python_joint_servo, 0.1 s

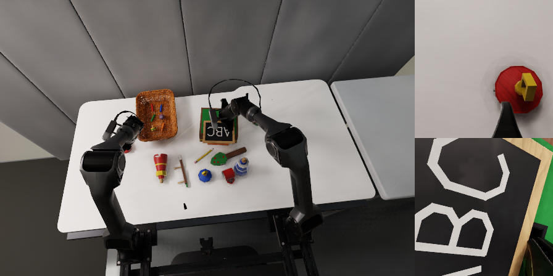R joints 20 129 -96 10 37 -87, 488 -79 83, 34 28 -90, 91 14 39, 3. L joints -6 113 -72 42 50 -104, 405 356 83, 17 47 -86, 94 -34 0, 39. Camera -80 21 982, 47 -3 -88, -9 -100 -1
right.servo_j([0.357, 2.258, -1.683, 0.168, 0.638, -1.523])
right.gripper.move(0.003)
left.servo_j([-0.101, 1.972, -1.260, 0.726, 0.872, -1.821])
left.gripper.move(0.039)

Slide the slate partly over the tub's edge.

right.servo_j([0.350, 2.258, -1.751, 0.171, 0.712, -1.521])
right.gripper.move(0.018)
